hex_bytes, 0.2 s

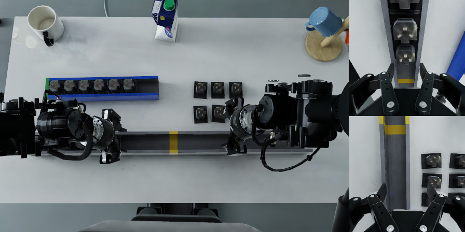R 145 816 149, -25 97 1, 0 -1 100, 78. L -136 828 125, 31 95 1, -1 -1 100, 55. Camera 904, 1 97 23, 100 -1 0

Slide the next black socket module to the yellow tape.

8557B08397FB7FD7FD1A88407FA7E880C8057FB78F
